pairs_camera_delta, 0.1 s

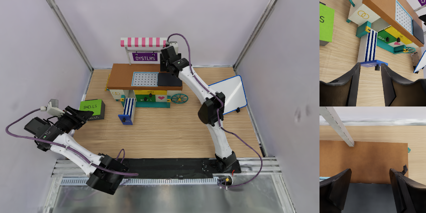R 64 -247 902, 1 -44 90, 100 -1 -1, 69. L -349 36 704, 22 -63 75, 72 -41 -56, 34. Camera 863, -2 -51 -86

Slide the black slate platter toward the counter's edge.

R: position x=+2 y=+1 z=-2 rotation rx=+0.0 ry=+1.2 rz=+0.9 grip=+1 | L: position x=+0 y=+0 z=+0 grip=-1
